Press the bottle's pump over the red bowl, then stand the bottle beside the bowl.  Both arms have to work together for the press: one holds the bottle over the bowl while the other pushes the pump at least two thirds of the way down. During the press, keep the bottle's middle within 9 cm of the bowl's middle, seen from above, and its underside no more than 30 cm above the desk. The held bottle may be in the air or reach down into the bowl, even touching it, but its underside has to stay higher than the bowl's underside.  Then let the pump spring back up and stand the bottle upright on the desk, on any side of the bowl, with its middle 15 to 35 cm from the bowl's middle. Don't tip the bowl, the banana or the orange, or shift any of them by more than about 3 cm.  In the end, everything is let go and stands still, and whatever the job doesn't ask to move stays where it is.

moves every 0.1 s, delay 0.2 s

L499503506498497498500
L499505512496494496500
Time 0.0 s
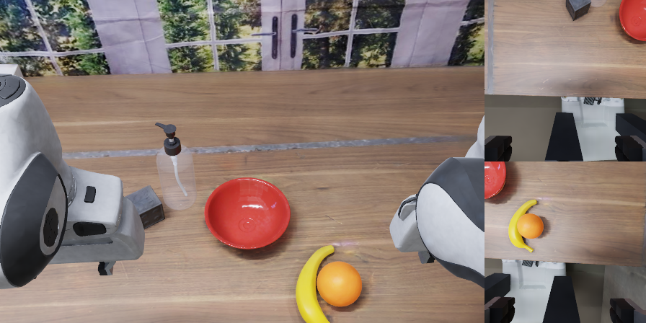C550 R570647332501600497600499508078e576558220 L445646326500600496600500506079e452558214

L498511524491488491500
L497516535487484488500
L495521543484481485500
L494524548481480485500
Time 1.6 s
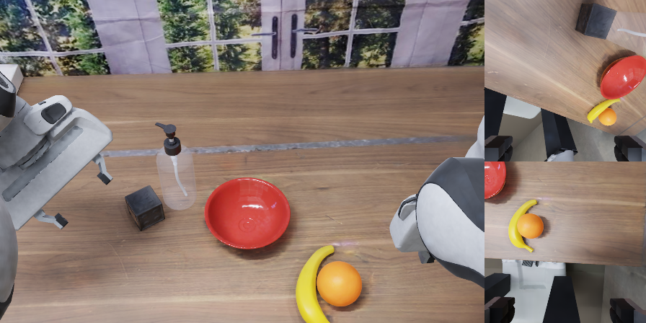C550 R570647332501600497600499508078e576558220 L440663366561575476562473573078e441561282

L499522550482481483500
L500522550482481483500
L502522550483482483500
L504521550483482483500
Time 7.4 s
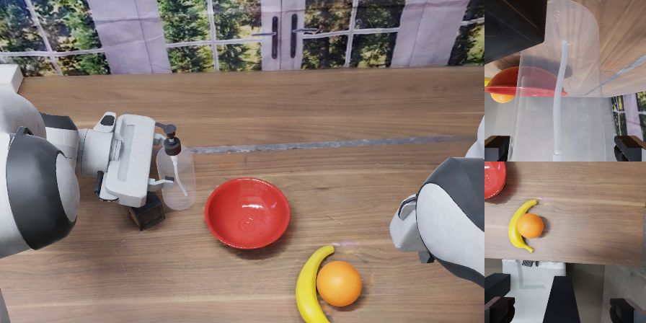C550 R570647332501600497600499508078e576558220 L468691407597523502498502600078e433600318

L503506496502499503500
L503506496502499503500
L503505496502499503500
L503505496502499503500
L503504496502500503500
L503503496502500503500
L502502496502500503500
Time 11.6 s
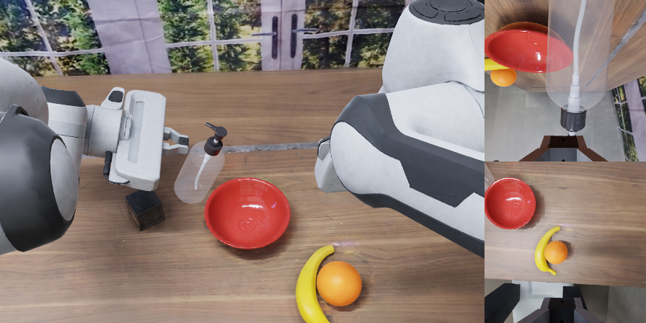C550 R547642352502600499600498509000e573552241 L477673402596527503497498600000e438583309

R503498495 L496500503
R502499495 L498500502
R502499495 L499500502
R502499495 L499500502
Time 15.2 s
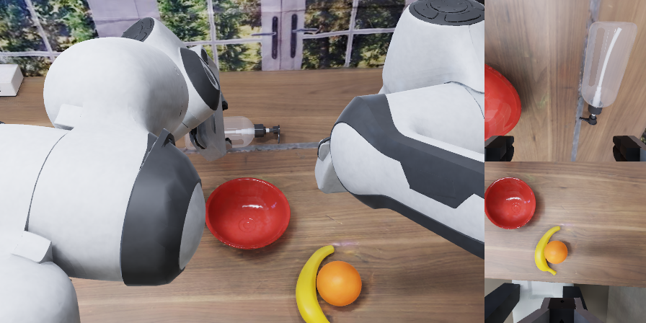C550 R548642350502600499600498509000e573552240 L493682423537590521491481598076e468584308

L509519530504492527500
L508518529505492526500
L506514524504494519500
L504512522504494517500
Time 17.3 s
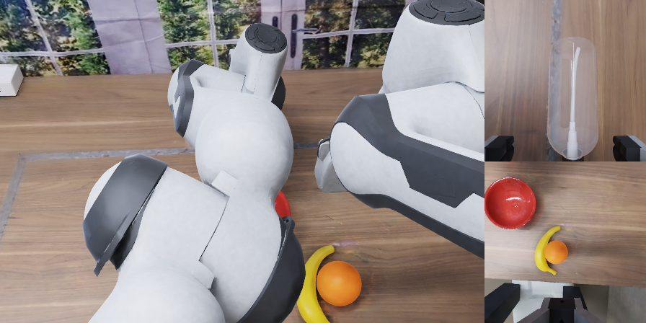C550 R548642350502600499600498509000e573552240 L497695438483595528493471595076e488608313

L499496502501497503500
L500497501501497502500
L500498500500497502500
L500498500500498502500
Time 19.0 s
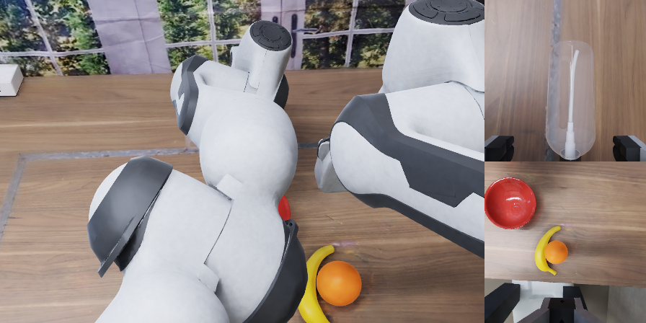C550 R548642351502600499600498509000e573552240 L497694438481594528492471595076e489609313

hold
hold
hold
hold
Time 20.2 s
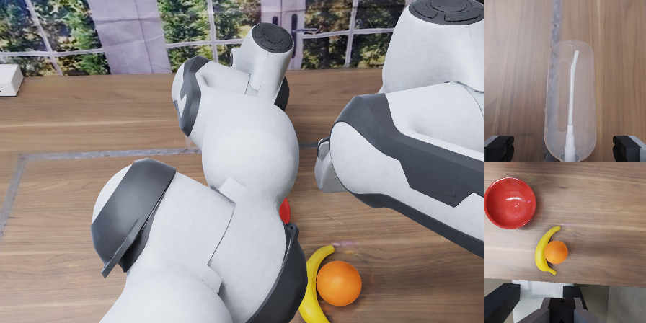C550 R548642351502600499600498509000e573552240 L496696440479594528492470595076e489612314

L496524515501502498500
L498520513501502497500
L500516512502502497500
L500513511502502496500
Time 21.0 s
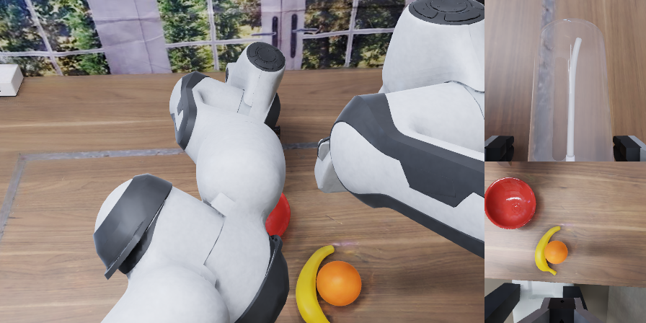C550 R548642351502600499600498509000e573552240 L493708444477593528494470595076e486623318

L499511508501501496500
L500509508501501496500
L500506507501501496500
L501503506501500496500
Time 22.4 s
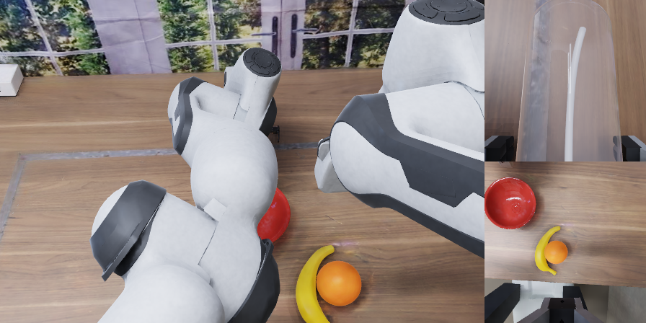C550 R548642351502600499600498509000e573552240 L492712446479593529494469595076e484627320

L502499501
L503500500
L502500500
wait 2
L501500500500501499460
L501500500500501499460
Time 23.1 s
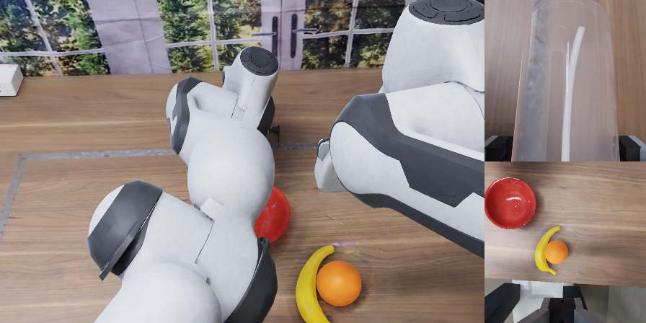C550 R548642351502600499600498509000e573552240 L492711446480594529494469595076e483627320

L501500500500501499460
L500500500500501499460
L500500500500501500460
L500490498
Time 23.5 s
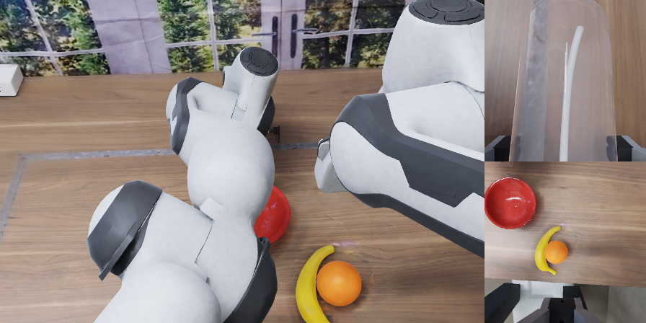C550 R548642351502600499600498509000e573552240 L492711446480594529493469595066e483627320

L500479496
L501465493499502495490
L500453489498502491490
L499458486497502491490
L499458482495504485490
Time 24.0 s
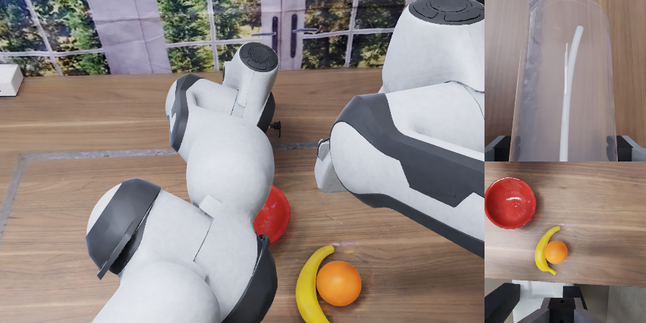C550 R548642351502600499600498509000e573552240 L493706447483593531493467594066e483623320

L500460479494505480490
L500460475494506475490
L500458473494507472490
L502458467494507472490
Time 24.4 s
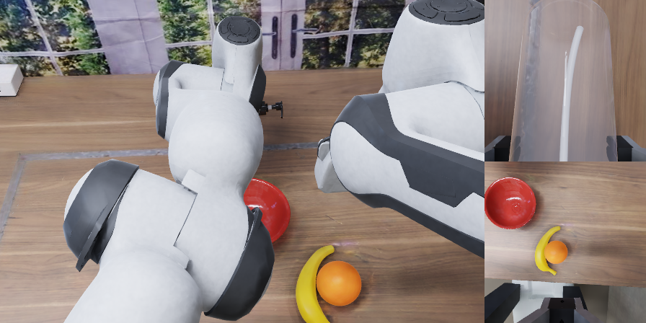C550 R548642351502600499600498509000e573552240 L493694446500596529490471595066e479612319

L504459462494508472490
L507463455494508472490
L509467449494508472490
L511474443494509472490
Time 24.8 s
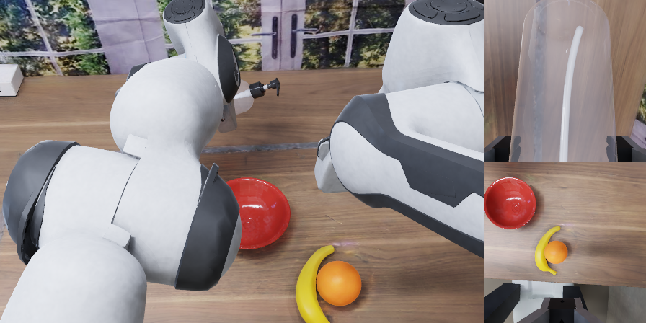C550 R548642351502600499600498509000e573552240 L493682443529592527486476596066e470599317

L511478438494509472490
L511484435494509472490
L510488434494509473490
R493499507 L510493434495509473490
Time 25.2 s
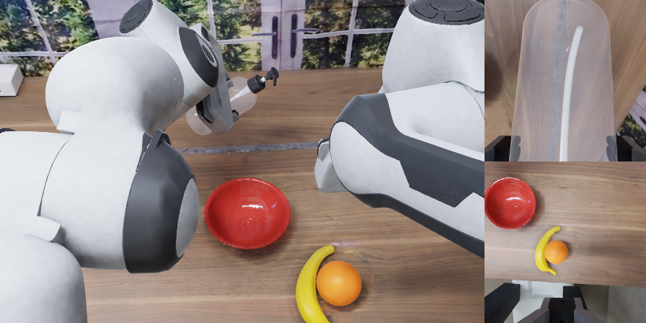C550 R548642351502600499600498509000e573552240 L496676432556580522485483597066e461589313

R485497514 L510495434495509473490
R475496524 L509497438496508475490
R467496531500502500500 L509497443497507477490
R465498532 L508497449498506480490
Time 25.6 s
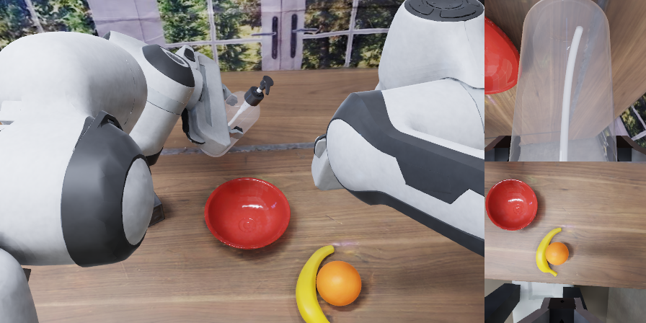C550 R546641353502600500599498510000e573552243 L498675419577562515488491599066e453583310

R463499534499503501500 L509496451498506480490
R462499535499503501500 L509496452498506480490
R464498534499503501500 L509496454498506481490
R462498535499503500500 L508497454498505481490
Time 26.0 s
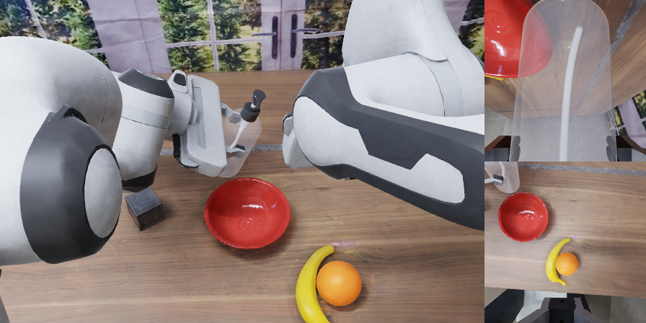C550 R536639361501600500600499510000e570552252 L500676409589545511490495599066e447581309

R462498535499503500500 L508497454498505480490
R464499534499503499500 L508497456498505480490
R464502535500503499500 L508498459498504484490
R464504537500503498500 L508499463499503488490
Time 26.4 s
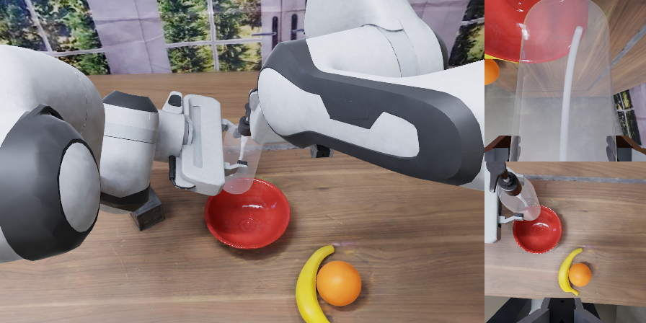C550 R525638370499600500600501509000e568553263 L501675400596528506494499600066e444581308

R466505536500503497500 L508500467500502491490
R468508535500503497500 L508499473500502494490
R471509532500503497500 L506498479500501496490
R474510529500503497500 L505497483500501497490
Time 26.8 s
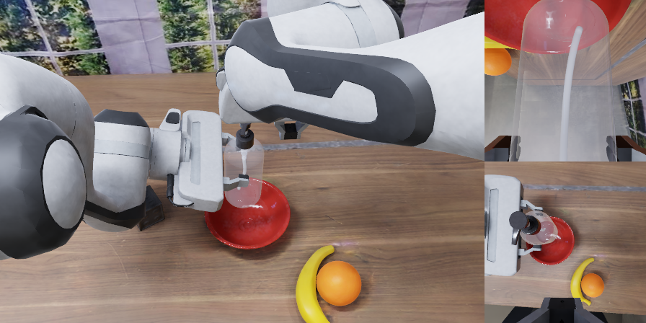C550 R514638378498600499600502508000e565555273 L502676394598520504496500600066e441581308

R478509525500502497500 L505496484500501497490
R482507521501502497500 L505496484501501497490
R485507517501502497500 L505496484501501497490
R488506514501502497500 L504496484
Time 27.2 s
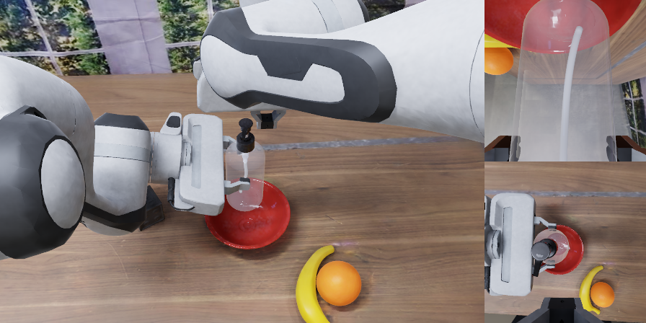C550 R507641384498600499600503507000e563558282 L502676394598519504496500600066e441581308

R490506511501502497500 L504497484
R491506510501502497500 L504497485
R491506510501502497500 L503497486
R491506510501502496500 L503496488
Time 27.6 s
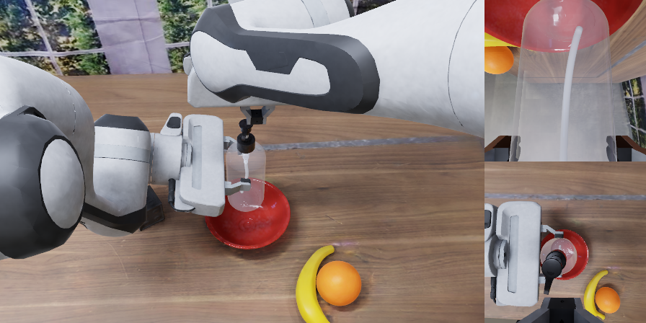C550 R504642387497600498600503506000e562560286 L503676393598518504496500600066e441581308

R493505508502502496500 L503496489
R494504506502502496500 L503496490
R496503505502502497500 L502496490
R498503504501502497500 L502496490
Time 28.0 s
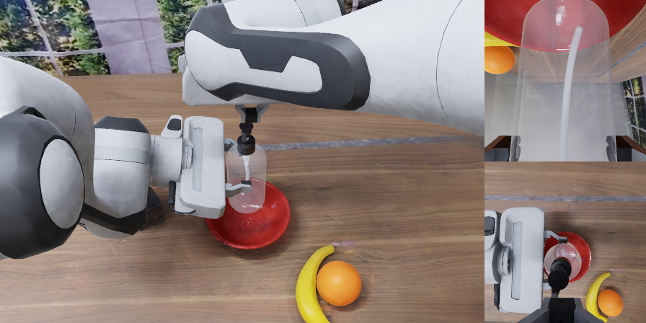C550 R503643389497600499600503506000e561561288 L503676392598518504496500600066e441581308

R498502503501501497500 L502496490
R499503503501501497500 L502496490
R499503502501501497500 L503496489
R499503502502501497500 L502497491
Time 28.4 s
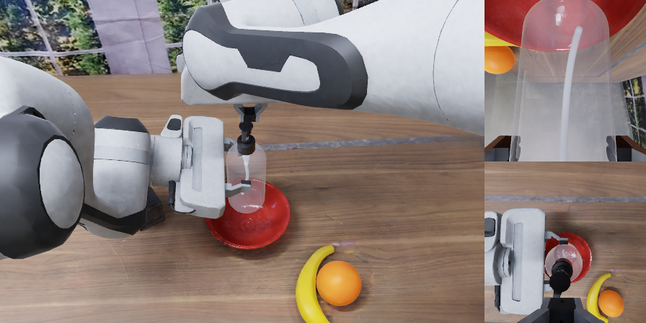C550 R502643389497600498600503506000e561561288 L503676392598517504496500600066e441581308

R499503502502501497500 L502498493
R499503502502501497500 L501498495
R499503502502501497500 L501499496
R499503502502501497500 L501499497
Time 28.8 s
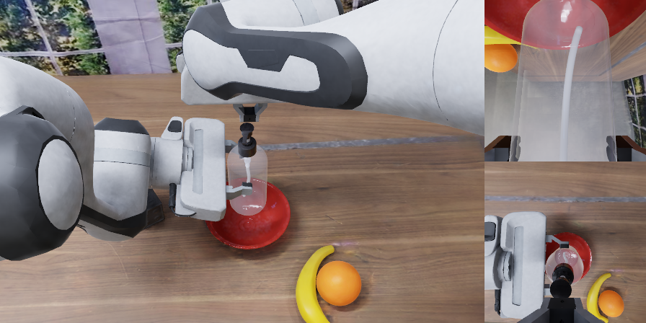C550 R502643389497600498600503506000e561561288 L503676391598517504496500600066e441580307

R498503502501502497500 L501499497
R498502502 L501499497
R499501502 L501499497
R500500502 L501499497
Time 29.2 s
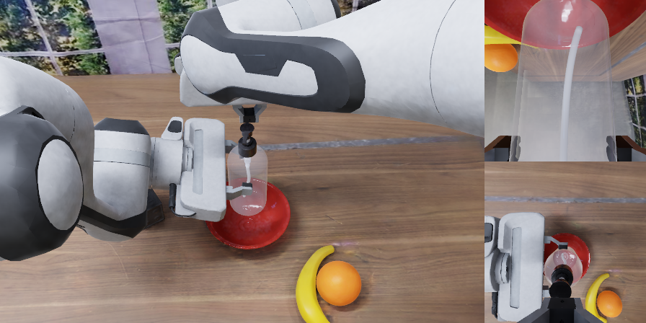C550 R502643389500600499600500505000e560562288 L503675390598517504496500600066e441580307

R501500502 L501499497
R501500502 L501500498
R501500502
R501500502
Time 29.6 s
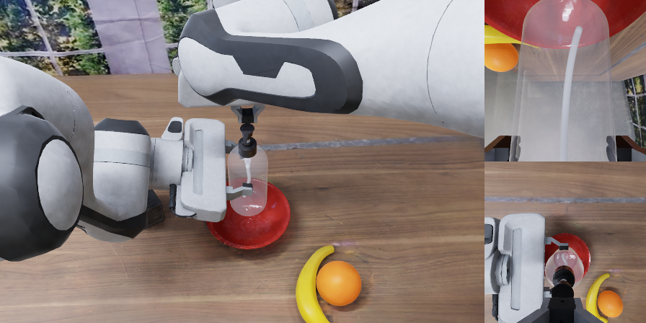C550 R502643389500600500600500505000e560562289 L504675390599517504496500600066e441580307

hold
hold
hold
hold
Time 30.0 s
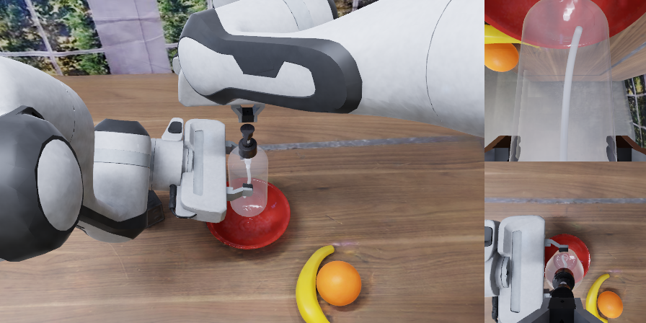C550 R502643390500600500600500504000e560562289 L504675390599517504496500600066e441579307

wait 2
R500506499
R499513499
R500520499
R500524499
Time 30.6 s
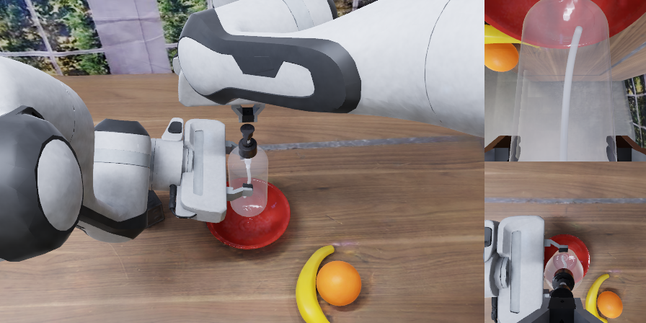C550 R502644390501600499600499504000e560562290 L504675390599517504496500600066e441579307

R500526500
R500525499
R500523499
R501525499503500502500 L501496501
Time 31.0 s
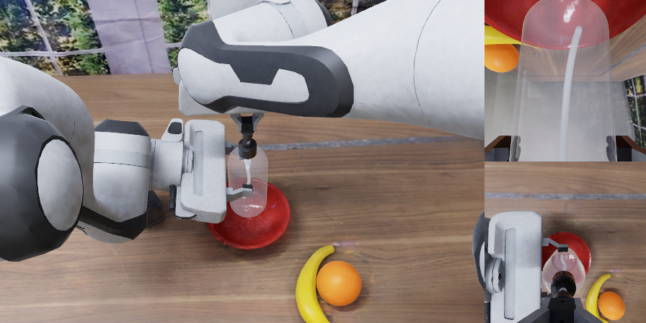C550 R502649390501600498600499505000e559563291 L503676390598517504496500600066e441580307

R501526499 L501495501
R502528499 L502494502
R502528499 L502494501
R502528499 L502494501
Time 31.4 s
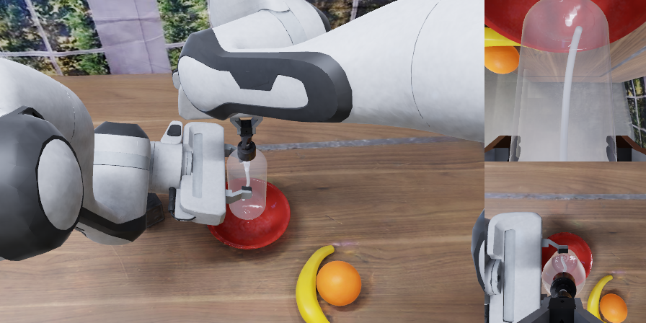C550 R501651390501600499600499505000e559563291 L503677389598517504496501600066e441580307

R502528499 L502494501
R502527499 L502493502
R502526499 L502492502
R502525499 L502491502
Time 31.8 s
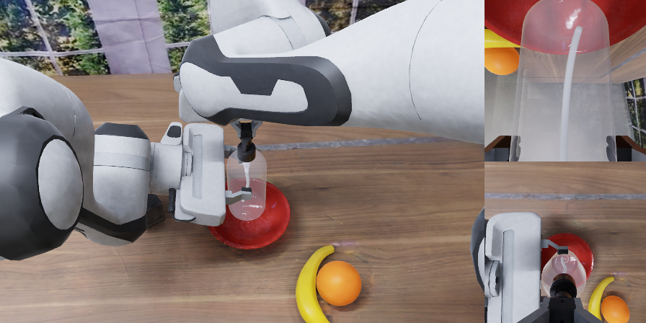C550 R501652390501600499600500505000e559563291 L503678389598517504496501600066e441580307

R502525499 L503490502
R502524499 L503490502
R502524499 L502490502
R502524499 L503490502
R502524499 L503490502
R502509499 L502490502
R502494499 L502490502
R502494499 L502490502
R503481499 L503490501
R503472498 L503492501
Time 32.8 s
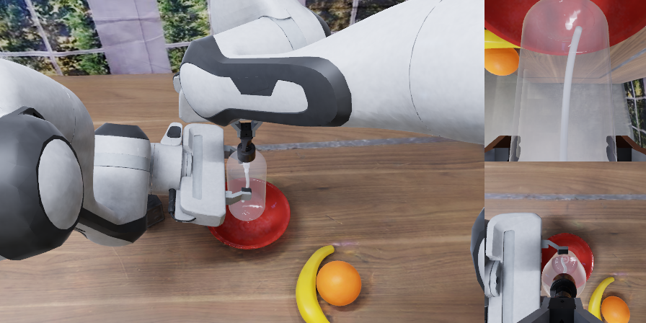C550 R501650390500600500600500505000e559563291 L503677390598517504496501600066e441580307

R504465498 L502495501
R515464493 L492501497
R527466487 L483507493
R532471483 L478511490
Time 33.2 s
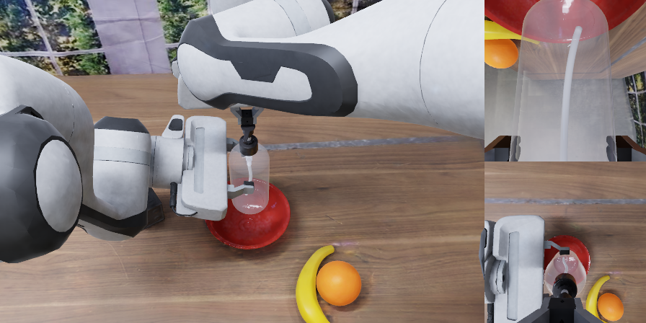C550 R502642391501600501600499504000e560562288 L504673390599516503497498600066e441578306

R539480478499498502540 L466512484498499502490
R544489473498498503540 L457512479498500502490
R546496470498497503540 L452511475498500503490
R548498467499497503540 L450510473498501503490
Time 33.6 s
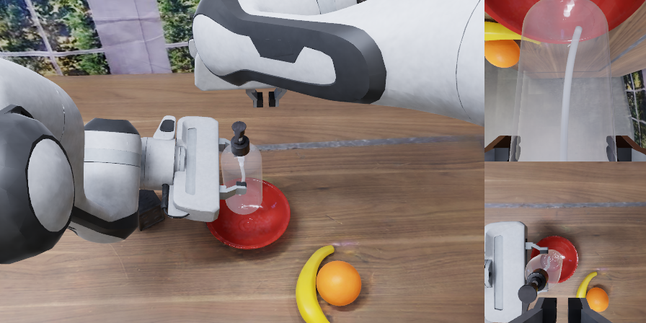C550 R512635389503600501600497503031e563559283 L498673388599514504496498600066e439577304

R548498466499497503531 L450510471498501503490
R546498467500498504518 L452510471498501503490
R542498469501498504500 L452510471497501503490
R538498471501498504500 L453510471497501503490
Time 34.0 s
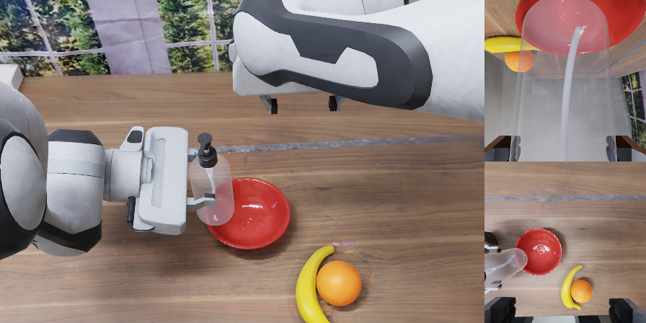C550 R526634384504600499600496503077e566556276 L485673381599514505496498600066e435575301

R533499474502497504500 L454510471498501503490
R521500479502497504500 L455516472498501503490
R512501484502497505500 L455522472498501503490
R504502488502497505500 L458526474498501502490
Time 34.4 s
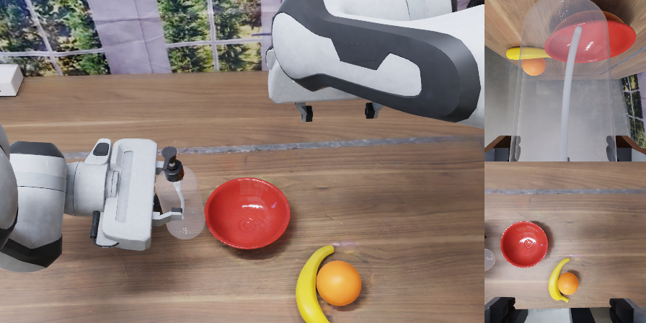C550 R536633379504600498600496503077e569554269 L472673375599515505495498600066e432573297

R501503491502498505500 L468535479498501502490
R501503492503498504500 L478541485497501502490
R501503493503498504500 L486545489497502501490
R501502493502498504500 L491545492497502501490
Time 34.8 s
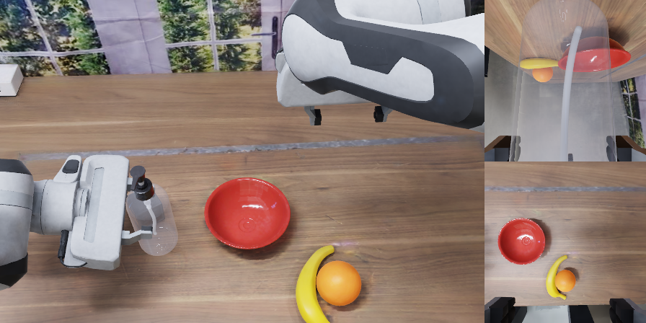C550 R537633378504600498600496503077e569553267 L462678369599516506494497600066e428573297

R501502493502498504500 L491542495497502501490
R501502493502498504500 L491538498498502502490
R501502493502498504500 L491534500498502503490
R501502493502498504500 L492531501498502503490
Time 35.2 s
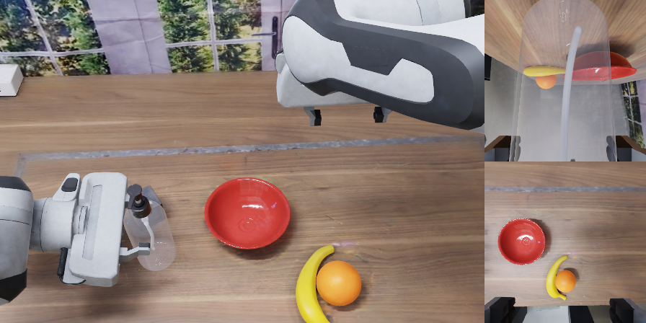C550 R537633378504600498600496503077e569553267 L462685366599514506494498600066e426577300

R501502493502498504500 L492530501498502503490
R501501493502498503500 L492530501498502504490
R501501494502499502500 L492531501498502504490
R500500496 L492530500498502504490
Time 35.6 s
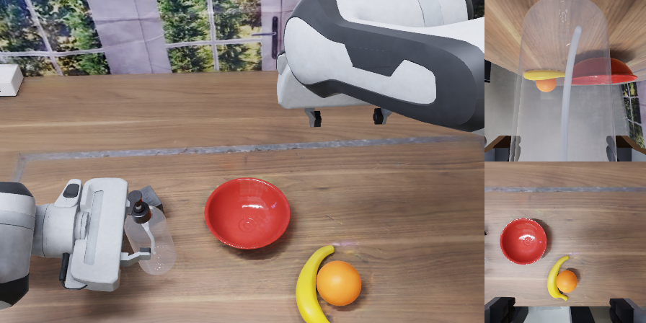C550 R537633377501600499600499504077e570553266 L461688366599514506495498600066e425579302

R499500498 L493528500498502503490
L493525500498502503490
L493523500497502504490
L493521500497502504490
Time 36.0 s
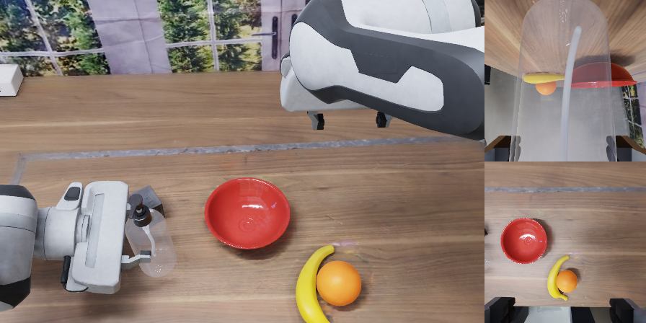C550 R538633376501600500600499504077e570553264 L461690367599514506495498600066e425581303

L493520500497502504490
L493520499497502504490
L493520499497502504490
L494518500497502503490
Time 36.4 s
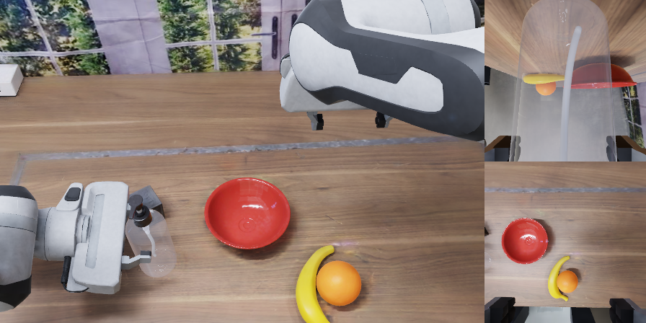C550 R538633376500600500600500504077e570553264 L461691367599514505495498600066e424581303

L495515500498501502490
L496514500498501502490
L496513500498501502490
L496513500498501502490
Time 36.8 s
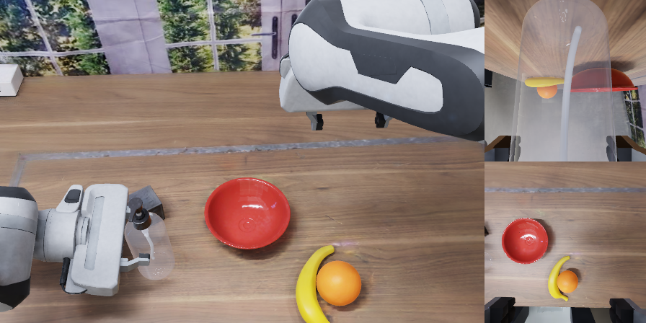C550 R537633376500600500600500504077e570553264 L460692366599515505496498600066e424582304

L496513500498501502490
L496513500498501502490
L496513500498501502490
L497511500
L497510500
L497510500
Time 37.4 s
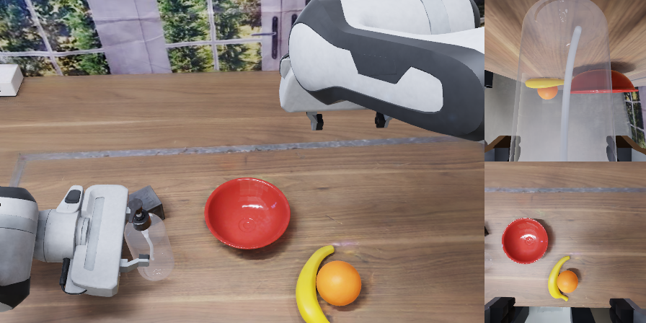C550 R537633376500600500600500504077e570553264 L460693366599515504496498600066e424582304

L497510500
L497510500498500502514
L497510500498500502513
L497510500499500502512
L498508499
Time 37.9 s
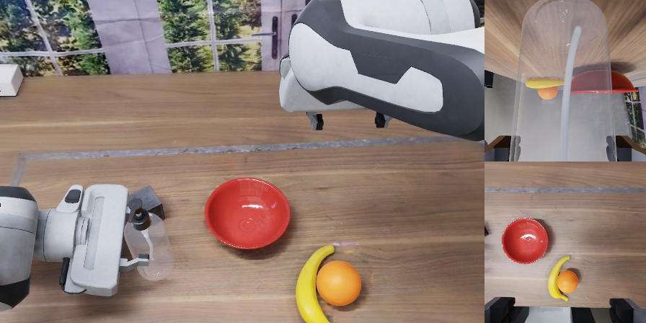C550 R537633376500600500600500504077e570553264 L460693367599516504496499600074e424583304

L499504500
hold
hold
L491497500
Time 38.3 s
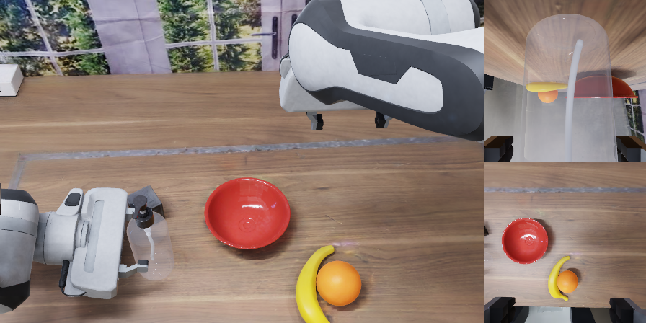C550 R537633376500600500600500504077e570553264 L459695366599517504496500600077e423584305

L483493500
L468484500
L456473499
L450462498
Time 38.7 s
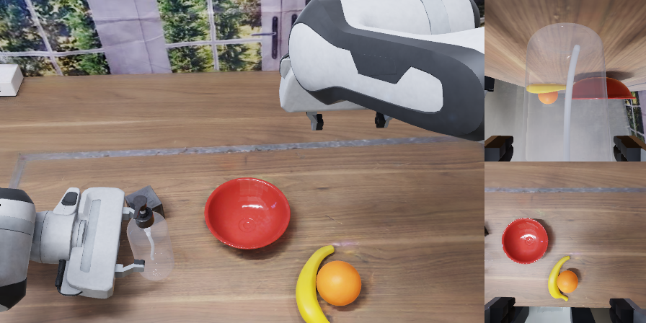C550 R537633376500600500600500504077e570553264 L456695367598518504496499600077e422583304

L449454498
L460455498
L471459498
L486471497
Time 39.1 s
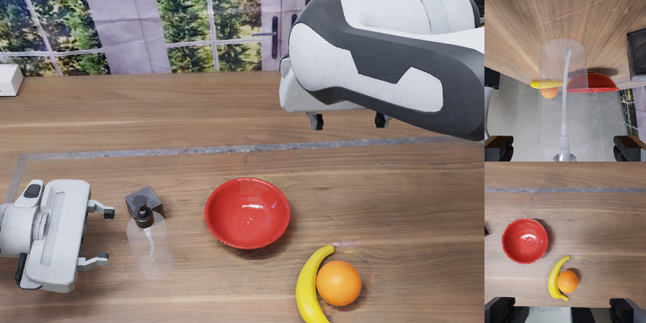C550 R537633376500600500600500504077e570553264 L440687366598518505496498600077e419581301

L497481497
L502488496498501498500
L503491496498501498500
L503493497
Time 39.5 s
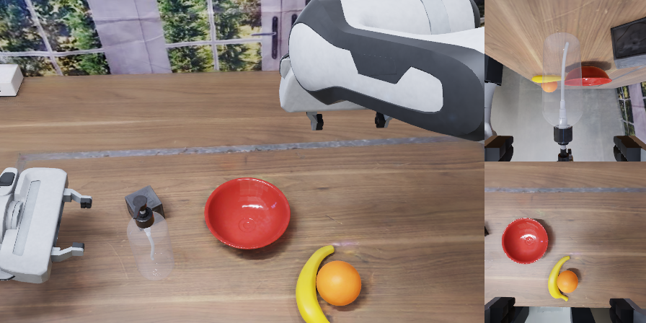C550 R537633376500600500600500504077e570553264 L436681366598518505496498600077e418579298

L502494497
L502494498
L502494498
L502494498
L502494498
L502494498
L502495498
L501496498
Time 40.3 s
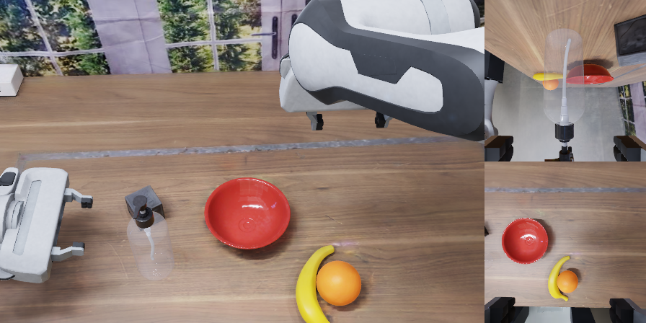C550 R537633376500600500600500504077e570553264 L436681366599517504496499600077e418579298

L501497498
L501498498
L501500498
L501500498
